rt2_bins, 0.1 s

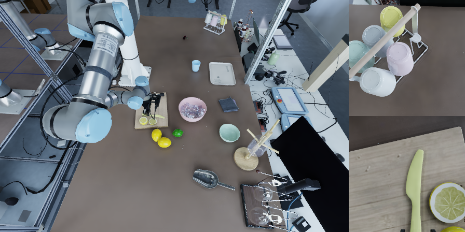R 187 -444 54, 0 0 -100, -9 -100 0, 36. L 637 824 256, 25 9 -97, 7 -100 -7, 88. Camera 421 -1127 1002, -4 57 -82, 100 7 0

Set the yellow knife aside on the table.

0 128 128 127 128 128 128 151 128 128 128 128 128 128 0
